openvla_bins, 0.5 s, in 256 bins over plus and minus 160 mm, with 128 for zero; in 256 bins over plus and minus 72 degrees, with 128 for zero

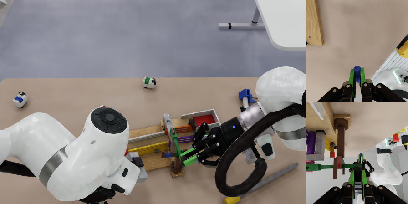R 91 146 771, -83 49 27, 25 76 -61, 15. L -162 265 779, -24 68 69, 46 71 -53, 13. Camera 836, 0 -62 -79

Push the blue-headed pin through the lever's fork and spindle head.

128 128 128 128 128 128 0 141 110 129 138 104 90 1
